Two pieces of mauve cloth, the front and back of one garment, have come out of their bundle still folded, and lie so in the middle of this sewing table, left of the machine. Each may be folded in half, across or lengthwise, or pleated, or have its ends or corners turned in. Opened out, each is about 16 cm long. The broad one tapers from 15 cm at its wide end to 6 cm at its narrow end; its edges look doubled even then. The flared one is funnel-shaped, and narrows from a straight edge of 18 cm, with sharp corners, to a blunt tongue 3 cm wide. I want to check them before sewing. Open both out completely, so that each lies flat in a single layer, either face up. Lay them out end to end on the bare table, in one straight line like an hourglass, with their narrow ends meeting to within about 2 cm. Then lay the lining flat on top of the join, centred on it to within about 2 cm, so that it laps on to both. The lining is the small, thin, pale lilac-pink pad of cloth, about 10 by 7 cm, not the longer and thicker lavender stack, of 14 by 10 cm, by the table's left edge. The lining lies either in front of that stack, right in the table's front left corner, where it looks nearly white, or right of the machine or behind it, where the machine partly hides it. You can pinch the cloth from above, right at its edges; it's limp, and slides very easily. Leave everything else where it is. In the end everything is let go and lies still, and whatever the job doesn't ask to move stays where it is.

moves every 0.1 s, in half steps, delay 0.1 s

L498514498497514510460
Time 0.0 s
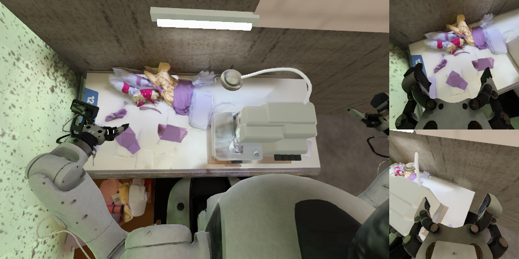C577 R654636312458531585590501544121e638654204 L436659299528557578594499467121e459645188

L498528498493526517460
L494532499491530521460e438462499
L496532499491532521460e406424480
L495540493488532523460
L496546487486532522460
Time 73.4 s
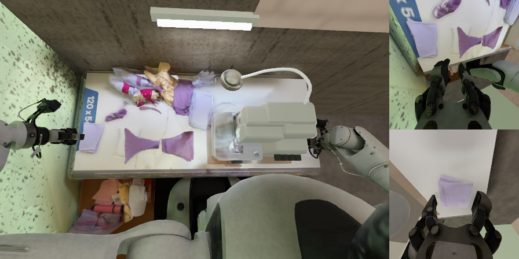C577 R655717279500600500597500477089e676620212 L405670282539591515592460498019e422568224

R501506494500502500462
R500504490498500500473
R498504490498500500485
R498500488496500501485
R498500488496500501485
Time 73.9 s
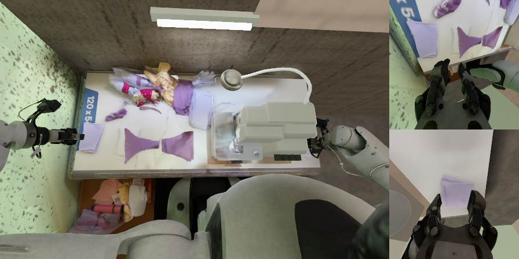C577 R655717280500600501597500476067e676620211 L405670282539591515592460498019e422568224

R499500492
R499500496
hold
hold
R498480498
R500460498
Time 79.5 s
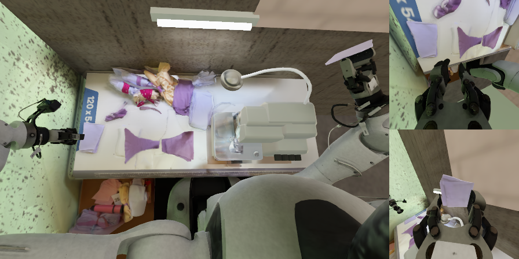C577 R602595327441470575574516565066e602660229 L405670282539591515592460498019e422568224

R313578494478460472490e494500489
R312580475482458471490e494500489
R315582455482458471490e494500487
R320584436484460469490e492500485
R328582419489460468490e492500485
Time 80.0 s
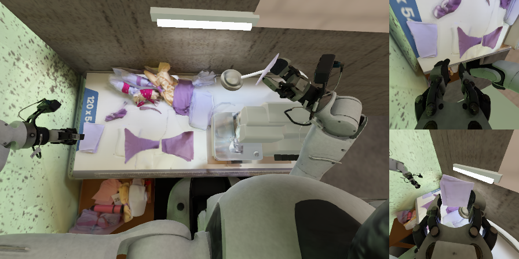C577 R556615322415501552552512585066e600660226 L405670282539591515592460498019e422568224

R341580405491460468490e492500485
R354576395493460469490e492500487
R371572389495462469490e494500487
R390566388498466471490e494500485
R406560388500468474490e495500483
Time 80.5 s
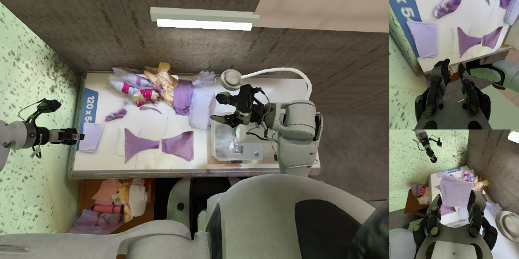C577 R520635298407530521524505597066e598660223 L405670282539591515592460498019e422568224

R421556393502472476490e496500483
R438546403503476480490e496500485
R452540414502478484490e498500488
R464532430502482486490e497500491
R476526448502486488490e499500494
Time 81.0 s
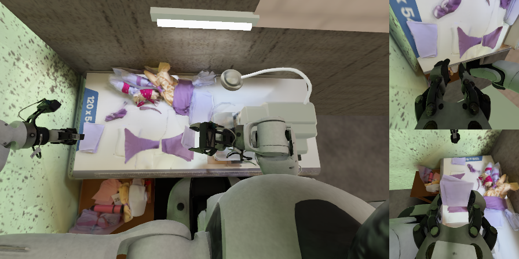C577 R503647273412548502502499600066e597660220 L405670282539591515592460498019e422568224

R487516468499492494490e499500496
R494508485e500500498
R497504493
R498504498
R498504498
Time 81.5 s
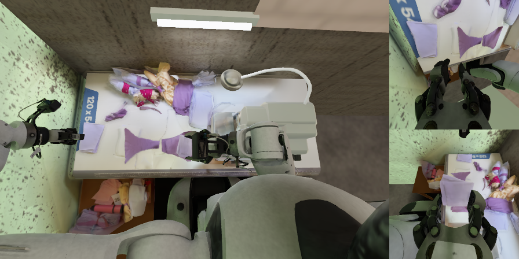C577 R501649269413550499499499600066e597659220 L405670282539591515592460498019e422568224

R500504498
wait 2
R479524505501500492490
R460544510500500486490
R458538510500500488490e500498551
R456538511500500488490e507496562
R457552516503500482490
R462544512502500484490
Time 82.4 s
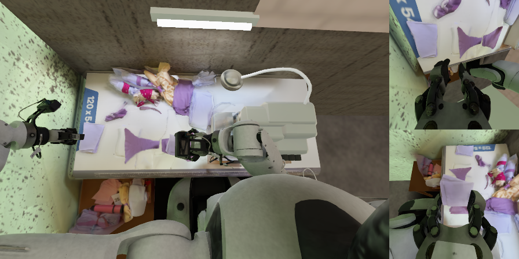C577 R492659272419559500500500600066e596658228 L405670282539591515592460498019e422568224

R458536510500500486490e484486550
R455538513500500486490e487484559
R463540515504498486490
R478520509501500492490
R479514505501500494490
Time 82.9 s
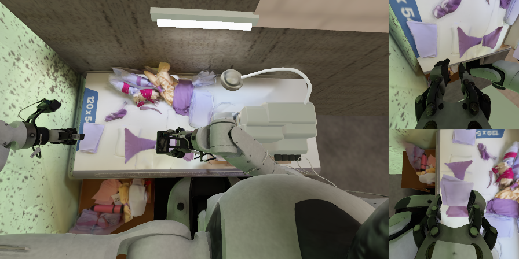C577 R483670275427569500500500600066e591655238 L405670282539591515592460498019e422568224

R477516507501500494490e496486538
R479518505e501484545
R488516510503500494490
R491516507501500492490
R490508502
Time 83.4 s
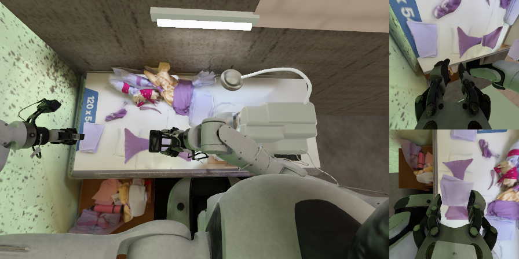C577 R478675276431573501501500600066e589652244 L405670282539591515592460498019e422568224

R490506502e502488529
R489506504500500498490e505486533
R495510509503500494490
R493508505
R494502501
